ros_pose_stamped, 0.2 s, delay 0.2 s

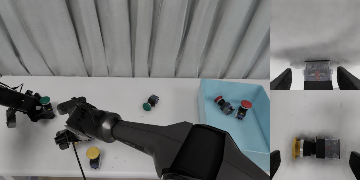R 363 148 49, 44 22 -87, 45 -89 0, 100. L 496 318 19, 32 -56 -76, 86 50 0, 62. Camera 4 -11 556, 75 -1 -66, -1 -100 1
right_pose: {position: {x: 0.3634, y: 0.1480, z: 0.0494}, orientation: {x: -0.941, y: -0.223, z: -0.246, w: 0.059}}
right_gripper: {position: 0.0999}
left_pose: {position: {x: 0.4956, y: 0.3179, z: 0.0188}, orientation: {x: 0.468, y: 0.815, z: -0.171, w: 0.297}}
left_gripper: {position: 0.0621}

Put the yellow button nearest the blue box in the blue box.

right_pose: {position: {x: 0.3749, y: 0.1537, z: 0.0295}, orientation: {x: -0.941, y: -0.223, z: -0.248, w: 0.060}}
right_gripper: {position: 0.1006}
left_pose: {position: {x: 0.4824, y: 0.3439, z: 0.0754}, orientation: {x: 0.474, y: 0.810, z: -0.168, w: 0.302}}
left_gripper: {position: 0.0625}
